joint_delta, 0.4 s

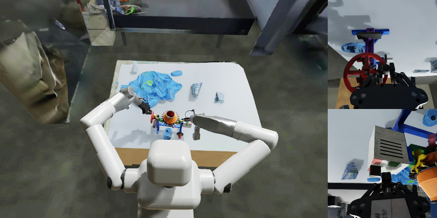R joints 113 51 -118 -119 -36 -25 53, 440 -141 189, 48 12 -87, -25 97 -1, 0. L joints -104 32 127 -65 121 -3 63, 503 133 151, -5 -50 -86, 99 -11 0, 13. Camera -122 19 1243, 51 1 -86, 3 -100 1

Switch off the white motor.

R515498511501522491505500 L499500500501501499502515
